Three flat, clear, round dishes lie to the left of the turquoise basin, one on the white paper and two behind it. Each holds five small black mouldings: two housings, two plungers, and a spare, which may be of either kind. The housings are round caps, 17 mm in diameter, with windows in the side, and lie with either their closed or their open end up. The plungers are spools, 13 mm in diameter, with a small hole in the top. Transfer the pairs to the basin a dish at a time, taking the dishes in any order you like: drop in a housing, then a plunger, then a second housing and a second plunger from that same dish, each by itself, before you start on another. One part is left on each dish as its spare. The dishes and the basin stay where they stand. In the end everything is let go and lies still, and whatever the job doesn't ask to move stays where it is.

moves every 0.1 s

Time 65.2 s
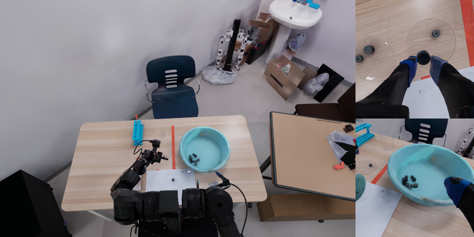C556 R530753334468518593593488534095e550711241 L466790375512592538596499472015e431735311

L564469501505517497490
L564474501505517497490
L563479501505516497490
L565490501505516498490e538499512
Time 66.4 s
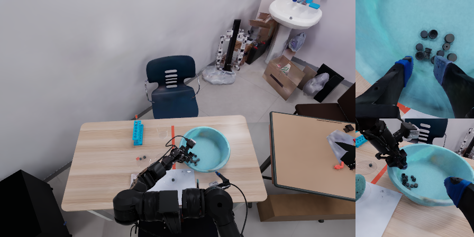C556 R530753334468518593593488534095e550711241 L512791379535585538574500432024e458732321

hold
L502499500
hold
hold
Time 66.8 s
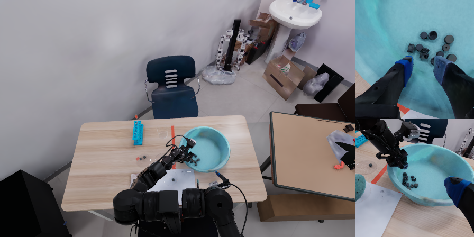C556 R530753334468518593593488534095e550711241 L513791379535585538573500432024e458732321

L498490500
L495479500499499500500
L479472501499497500500
L462471503498495501500
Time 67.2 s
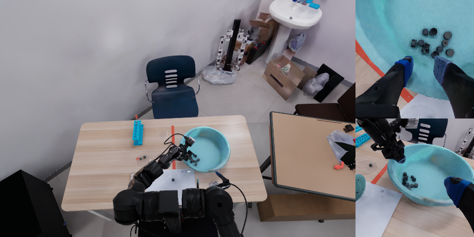C556 R530753334468518593593488534095e550711241 L507783378534586537574500433024e452732321

L445480504498494502500
L440488503497495502500
L435500501496494502500
L435505501496494502500
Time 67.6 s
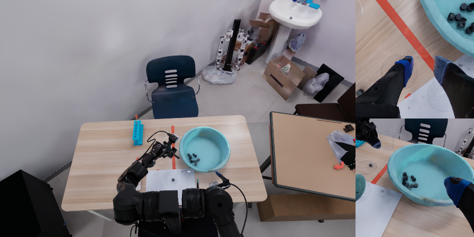C556 R530753334468518593593488534095e550711241 L483780379528589537580500439024e436731318

L436510500496494502500
L435512501497494503500
L436516501496494503500
L436518501496494502500
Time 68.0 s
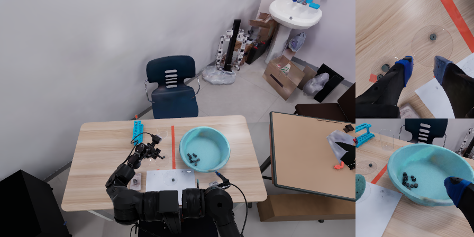C556 R530753334468518593593488534095e550711241 L459784379523591534583500444024e425730313

L435523501496493503500
L435526500496493503500
L449528499496494502500
L460527500497494502500
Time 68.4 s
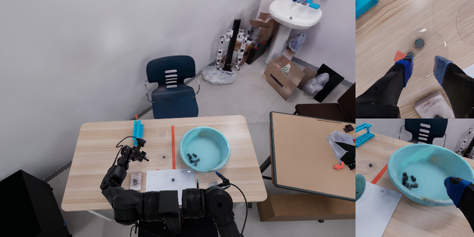C556 R530753334468518593593488534095e550711241 L437795378518593531587500451024e421728312

L479523501498496502500
L494519500
L500511499
L498504499
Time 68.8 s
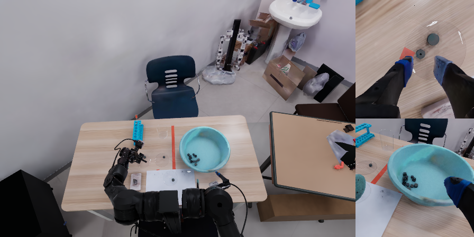C556 R530753334468518593593488534095e550711241 L434801378517594530588500453024e423728313

hold
hold
hold
L499505501
L500510501
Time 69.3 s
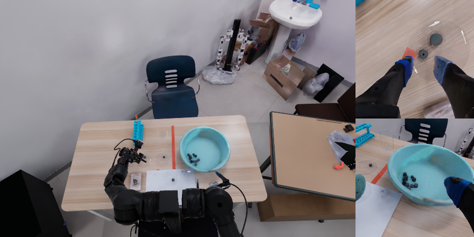C556 R530753334468518593593488534095e550711241 L433802378516594531588500453024e424728314

L501512500
L501512499
L500509499
L500508499
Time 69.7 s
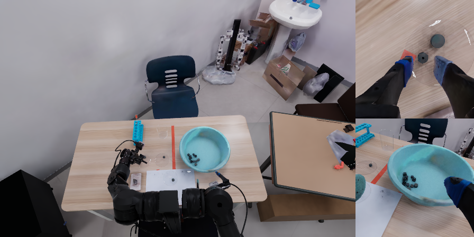C556 R530753334468518593593488534095e550711241 L433806378516594530588500453024e427729316

L500505500
L500502500
L500500500500501500483
L500500500500501500483
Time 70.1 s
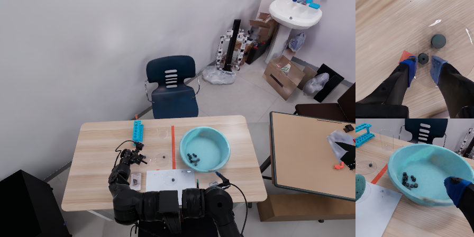C556 R530753334468518593593488534095e550711241 L433807378516594530588500453015e428729317

L500500500500500500492
hold
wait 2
L507492499
L514483498501501499490
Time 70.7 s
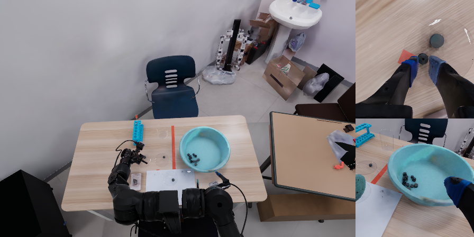C556 R530753334468518593593488534095e550711241 L435805378516594530588501452012e427729316

L534473498504504496490
L543471494504505496490
L558469493505507494490
L563469493506508494490
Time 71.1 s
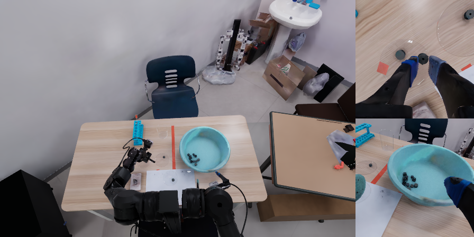C556 R530753334468518593593488534095e550711241 L451794377521592534585500447012e424731311

L566471492506508494490
L567474491506508494490
L568478491505508494490
L567481491505507495490
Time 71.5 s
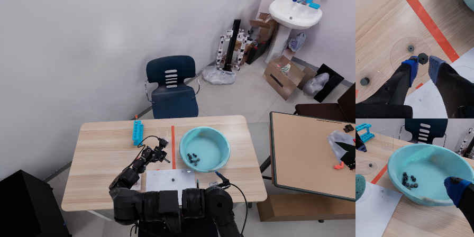C556 R530753334468518593593488534095e550711241 L477784376531587539579499439012e430734311

L568484492505507495490e535511504
L569487492505508495490e539510504
L569495494505507494490
L566504496505506496490
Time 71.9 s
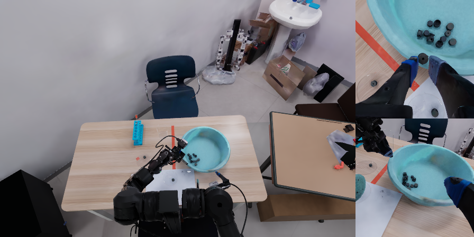C556 R530753334468518593593488534095e550711241 L505780374542581542572499431012e445737314

L554518498504505497490
L544526501504505497490
L523529502502503499490
L508527502500502501490
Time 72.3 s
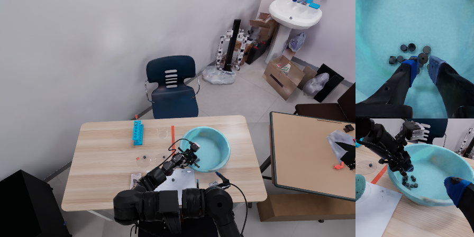C556 R530753334468518593593488534095e550711241 L521788375548576543568499427012e458736316

L501514503500501501517
L498506501500500501517
L500500501501500500513e497497505
Le497497505
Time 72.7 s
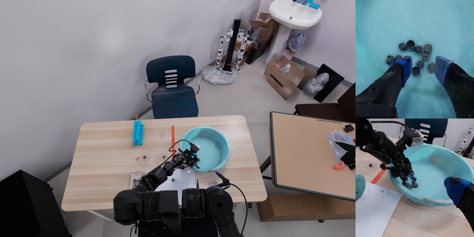C556 R530753334468518593593488534095e550711241 L521791374548577543568499426026e459735317

hold
L498500501
hold
hold
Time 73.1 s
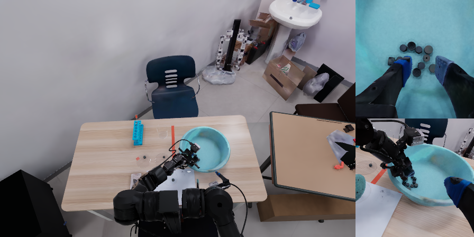C556 R530753334468518593593488534095e550711241 L521791375547577543568500426026e458735317

hold
L498491498
L495482496
L488468490500500499515
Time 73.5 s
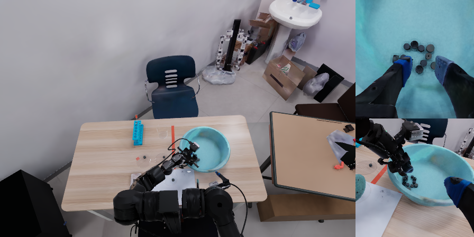C556 R530753334468518593593488534095e550711241 L519786374546577544568501427029e454735317

L482459483500501499515
L478459480500501498524
L477463479501501498517
L482475483501500498513
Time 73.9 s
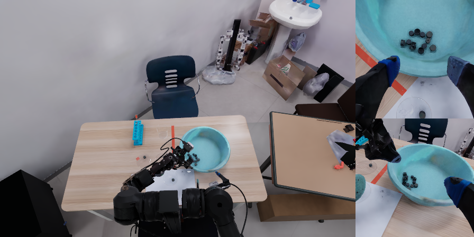C556 R530753334468518593593488534095e550711241 L509772367547577544568501426056e442736314

L487484487500500499505
L495493492
L499497497
hold
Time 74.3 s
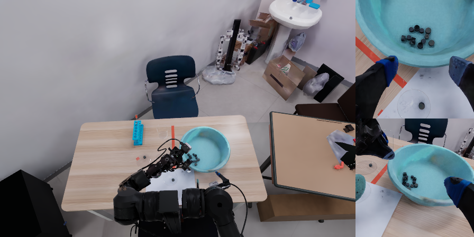C556 R530753334468518593593488534095e550711241 L508769365547576544568501426060e438736313

hold
hold
hold
hold
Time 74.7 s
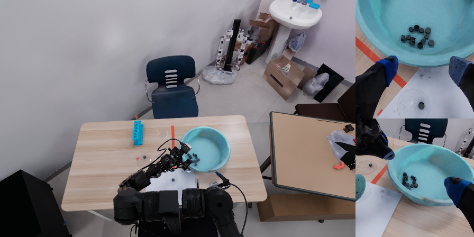C556 R530753334468518593593488534095e550711241 L508769365547576544568501426060e438736313

hold
hold
hold
hold
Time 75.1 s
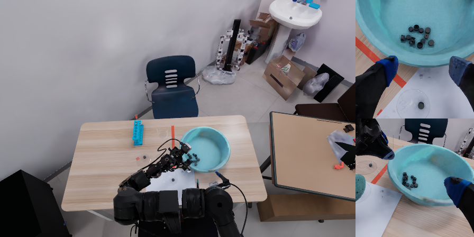C556 R530753334468518593593488534095e550711241 L508769365547576544568501426060e438736313

hold
hold
hold
hold
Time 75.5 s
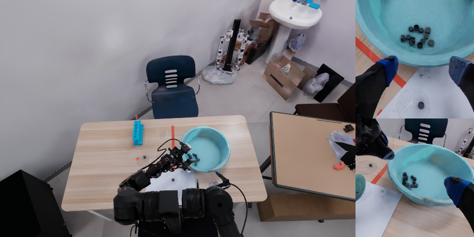C556 R530753334468518593593488534095e550711241 L508769365547576544568501426060e438736312

done
